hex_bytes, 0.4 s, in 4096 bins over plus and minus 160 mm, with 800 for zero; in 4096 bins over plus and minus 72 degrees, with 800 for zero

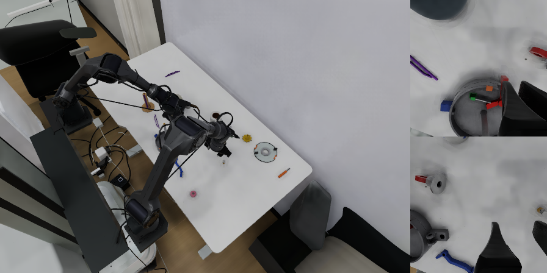R 46 1019 590, -8 98 19, 80 18 -57, 44. L -118 1016 722, 10 98 16, 90 -2 -43, 14. Camera 1095, 0 84 55, 100 0 0

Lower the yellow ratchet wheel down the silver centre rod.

ABCAE29376F39EC7B98BF8017FD802800800800DDE
